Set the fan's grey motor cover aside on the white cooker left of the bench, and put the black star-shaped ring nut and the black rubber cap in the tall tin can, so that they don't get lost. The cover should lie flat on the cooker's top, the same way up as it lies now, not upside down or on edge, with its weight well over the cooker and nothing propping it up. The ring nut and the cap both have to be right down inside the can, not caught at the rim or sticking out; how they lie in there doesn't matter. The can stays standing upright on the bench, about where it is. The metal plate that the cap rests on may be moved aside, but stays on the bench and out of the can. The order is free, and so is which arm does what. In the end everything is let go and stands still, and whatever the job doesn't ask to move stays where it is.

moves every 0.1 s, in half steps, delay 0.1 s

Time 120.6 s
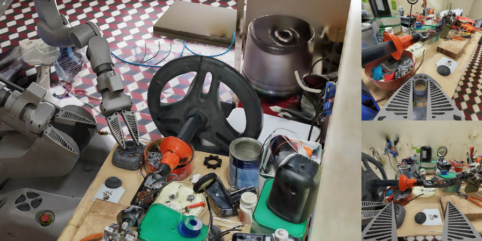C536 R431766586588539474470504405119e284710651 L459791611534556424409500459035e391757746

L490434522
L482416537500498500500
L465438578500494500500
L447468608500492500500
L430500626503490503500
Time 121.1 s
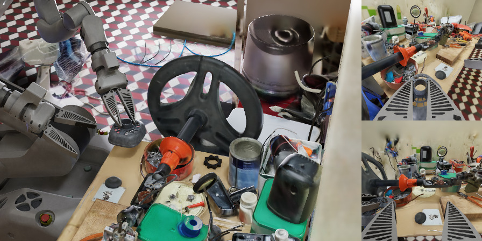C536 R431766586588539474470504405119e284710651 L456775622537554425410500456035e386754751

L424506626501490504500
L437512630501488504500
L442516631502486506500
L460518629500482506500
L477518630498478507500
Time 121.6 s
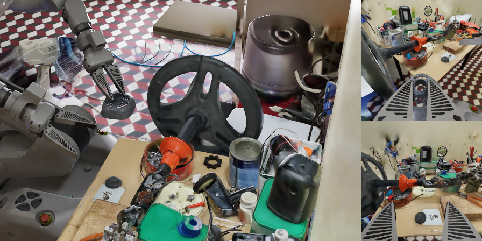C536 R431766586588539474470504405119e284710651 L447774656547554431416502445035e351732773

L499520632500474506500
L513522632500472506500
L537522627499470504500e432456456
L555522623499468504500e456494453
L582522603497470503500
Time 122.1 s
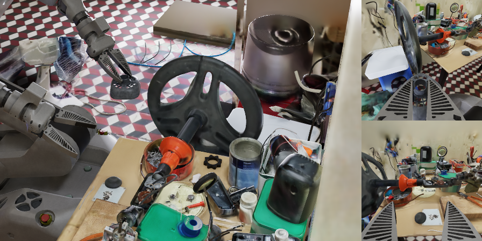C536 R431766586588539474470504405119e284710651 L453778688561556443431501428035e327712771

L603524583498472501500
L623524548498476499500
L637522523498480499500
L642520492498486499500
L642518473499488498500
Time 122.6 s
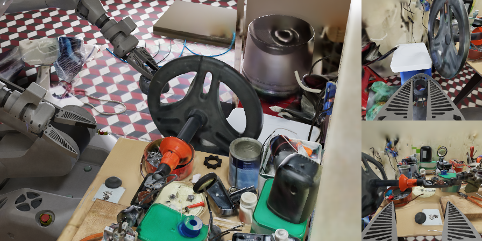C536 R431766586588539474470504405119e284710651 L479785703570556457448499415035e339731765

L641516463499490498500
L643516462499492498500
L643516460501492498500
L643516460501492498500
L641516461499492498500
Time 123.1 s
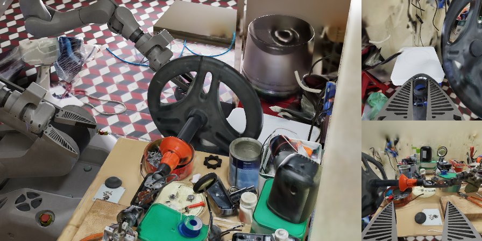C536 R431766586588539474470504405119e284710651 L512792694574556462455499411035e373752757

L641516461499492498500
L640514459499492498500
L640512457499492498500
L630518460498492499500
L622522461498494499500
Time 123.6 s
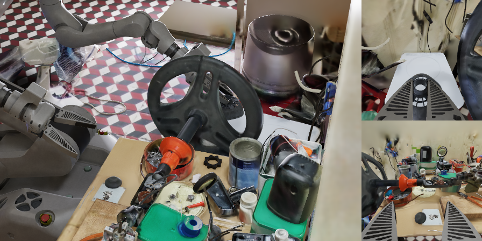C536 R431766586588539474470504405119e284710651 L544799685576556468461500408035e402755744

L593536469499496498500
L568546475
L537554484
L520552492
L507540496
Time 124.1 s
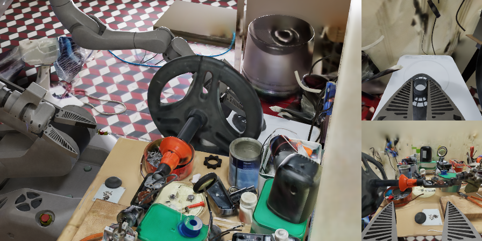C536 R431766586588539474470504405119e284710651 L562811679577556469463500407035e417752736

L503528497
L501512498
L501504498
hold
hold
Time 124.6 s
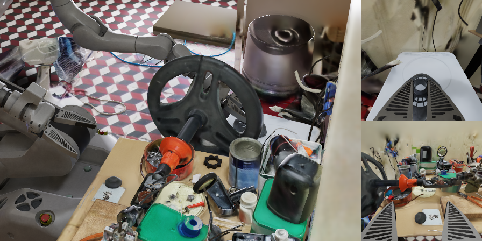C536 R431766586588539474470504405119e284710651 L562815679577556469463500407035e418751735

L499502498
L499504498
L500504500500498500525
L500502500500498500525
L500500500500500500516
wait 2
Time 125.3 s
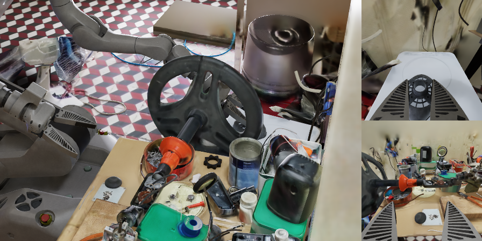C536 R431766586588539474470504405119e284710651 L562816679578556470464500407057e418752735

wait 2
L489482505
L476464510
L450446520500500500511
L429434528498500501511
L419438529498500499512
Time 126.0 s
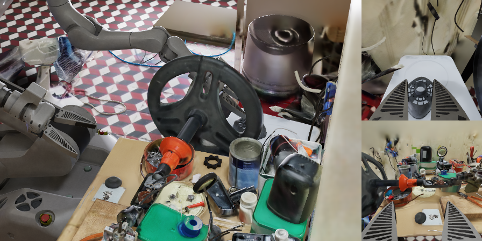C536 R431766586588539474470504405119e284710651 L557806681578554470464500407064e412754737

L420446527498500499507
L437466519498500499506
L456480513
L475496506
L488502502
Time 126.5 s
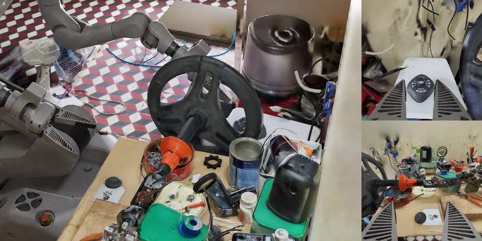C536 R431766586588539474470504405119e284710651 L544794687580552469464500407074e399756743

L494506500
L496504499
L498504499
hold
hold
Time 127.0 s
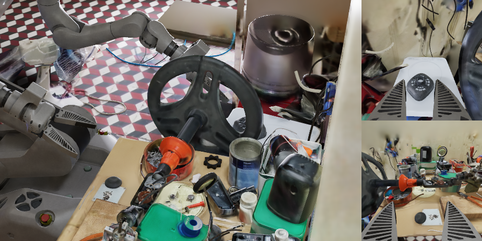C536 R431766586588539474470504405119e285712650 L543794687579552469464500407074e398756743

R520498504500494500500
R539494511500488500500
R575484519498476499487
R597478524498470499487
R620470528497464497483
R631466531497460497490
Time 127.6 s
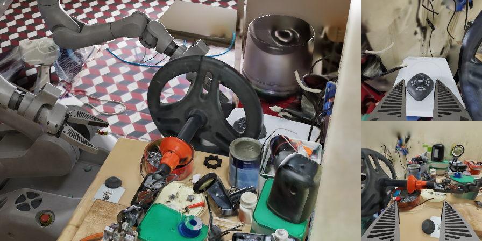C536 R445766590591541490487504401102e294730637 L543794687579552469464499407074e398756743

R638468527495460497483
R639466524493460498489
R640468520492462500483
R639472518492464502489
R638478512492468507483
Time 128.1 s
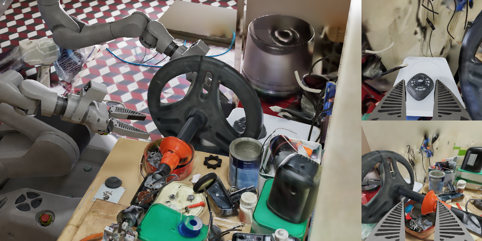C536 R476763599588542520521502402072e330754604 L543795687579553469464499407074e398756743

R635482503491472511489
R629488492488480516485
R624492481487486519492e670432412
R612502476485492526488e663418431
R605512461482498529493
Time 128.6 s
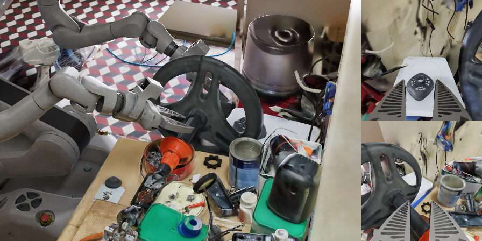C536 R505767603574558535541502409045e371747581 L543795687579553469464499407074e398756743

R593520469480500531491
R582528475479500534500
R564534489481500533500
R553534494482500531500
R535540504485498527500
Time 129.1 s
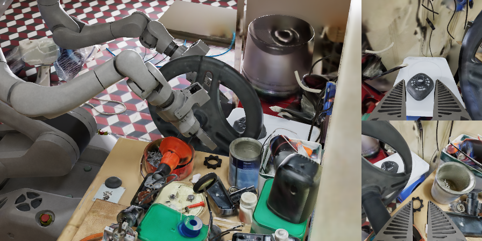C536 R521782599550583524543500410034e404726579 L543795687579553469464499407074e398756743

R526538509487498525500
R522524510489498518500
R518510511493498512500e546450540
R514498506e522470518
R515488500
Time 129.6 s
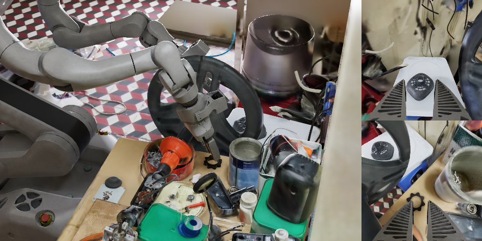C536 R524792601532593517545501410034e420713590 L543795687579553469464499407074e398756743

R508492500
R504494501
R504494499
R504496499
R504496499
hold
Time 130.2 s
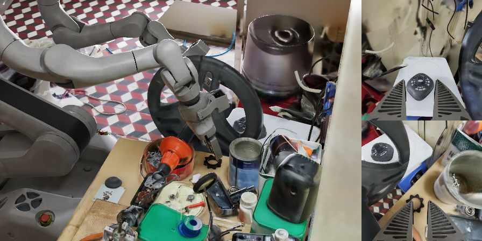C536 R525791601532593517545501410034e421712591 L543795687579553469464499407074e398756743

hold
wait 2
R502520499
R502534499498500501500
R498540501
R492540502
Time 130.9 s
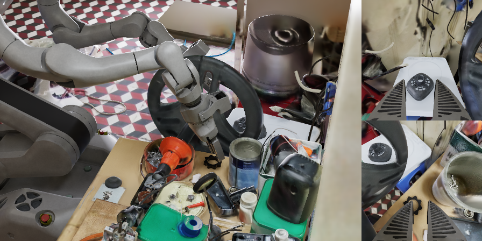C536 R527793601533593516545499410034e421712592 L543795687579553469464499407074e398756743

R494536500499500504500
R492526500e503498510
R495514504
R502508501
R501512498
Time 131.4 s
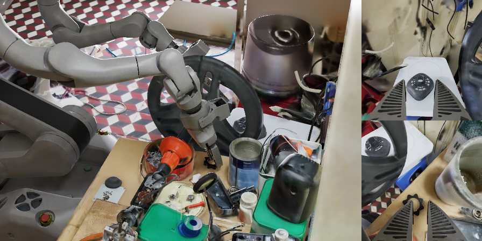C536 R526799601531594515545500411034e422713594 L543795687579553469464499407074e398756743

R498514501
R496514501
R496514501
R494518502
R492516502501498502495
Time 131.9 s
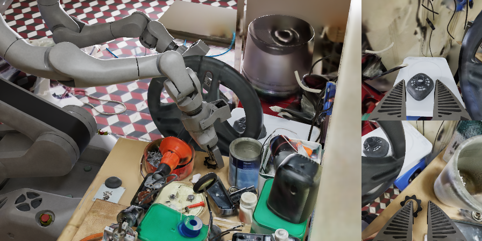C536 R527800600532593515545499410034e422713595 L543795687579553469464499407074e398756743

R492514502501498502495
R492512502501500502492
R494510502501500502492
R494508502501500502492
R494508502500500500492
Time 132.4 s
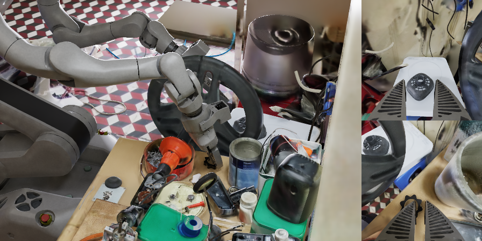C536 R527802601532594516545500411020e422713596 L543795687579553469464499407074e398756743

R496504501500500500492
R493506498501502502494
R496504499501502502495
R496502499501500502495
R496500499501500502495
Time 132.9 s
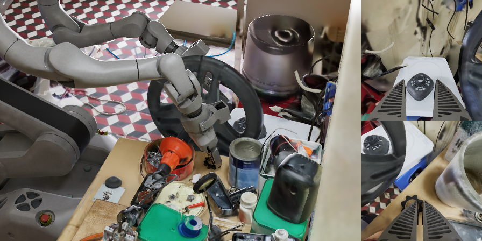C536 R527802601532593516545500411010e422713595 L543795687579553469464499407074e398756743

R496498499500500500506
R496500499
hold
hold
hold
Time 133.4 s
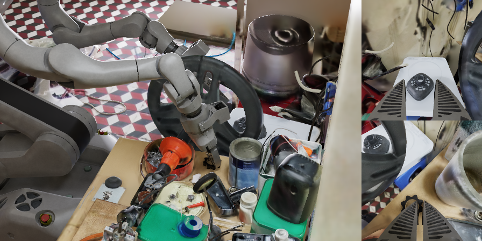C536 R526802601532594516545500411010e421713594 L543795687579553469464499407074e398756743

hold
R500480500
R500460500501500498500
R504424499502500493500
R506398494503500491500
R505380490503500491500
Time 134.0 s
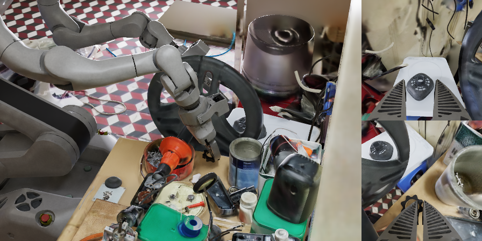C536 R525793602533593517545500411010e420712590 L543795687579553469464499407074e398756743

R507360489503500489500
R528364477495500485500
R545378463486500483500
R568420450476498482500
R585452436468498483500
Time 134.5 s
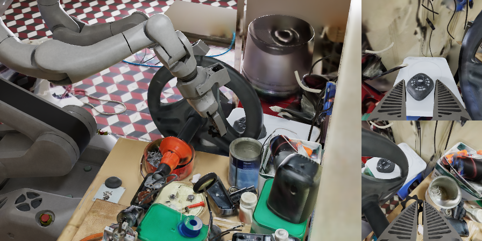C536 R530767596542590514545492411010e421704583 L543795687579553469464499407074e398756743

R585480444468496485500
R578492455471496486500
R558496470478498490500
R541494483486498494500
R525490492493498496500
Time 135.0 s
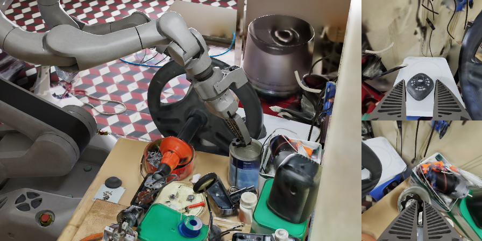C536 R546766584550586494544469416010e425699590 L543795687579553469464499407074e398756743

R514486498
R508486500
R508486498
R508488498
R506492498
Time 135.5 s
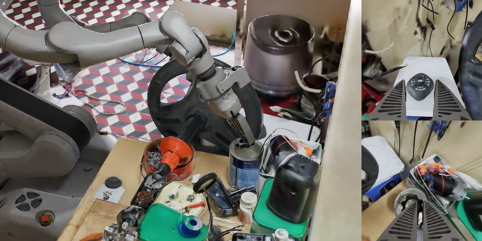C536 R548765583551586493544467417010e426699592 L543795687579553469464499407074e398756743

R504494499
hold
hold
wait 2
R502526501
R502546501501500502500
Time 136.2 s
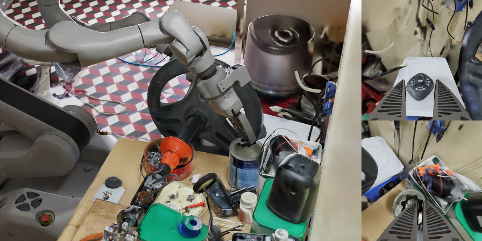C536 R549764583552585492544465417010e426698592 L543795687579553469464499407074e398756743

R499560502
R497556503
R495544504499500504500
R496538501e501508518
R497530505
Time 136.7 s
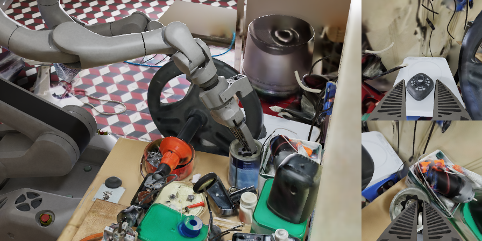C536 R550774583551586492545466418010e427701596 L543795687579553469464499407074e398756743

R499522504
R499520502
R495524504
R495526504
R495526504
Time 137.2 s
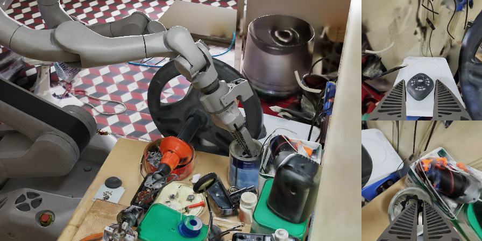C536 R550776583551586492545465418010e427701598 L543795687579553469464499407074e398756743

R495524504
R493522504
R493518504502500501514
R495514504502500501511
R494512502501500502507
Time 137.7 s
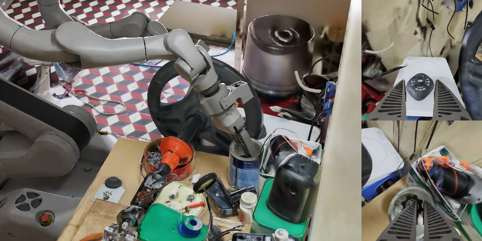C536 R550778583551586492545465418017e427702599 L543795687579553469464499407074e398756743

R495512504
R495510504
R494508502
R496508501
R496506499
